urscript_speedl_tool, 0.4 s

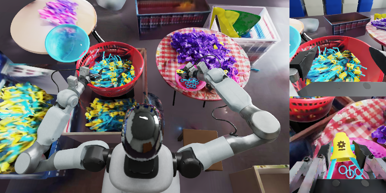R 263 935 704, -50 64 59, 67 -15 73, 39. L -297 829 659, 31 25 92, 95 2 -32, 92. Camera 1044, 1 88 47, 100 -2 0

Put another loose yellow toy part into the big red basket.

speedl(in_tool([0.075, -0.088, 0.093, 0.08, -0.03, -0.15]), a=5) # right
rq_move(255) # right
speedl(in_tool([0.000, 0.000, 0.000, 0.00, 0.00, 0.00]), a=5) # left
rq_move(0) # left
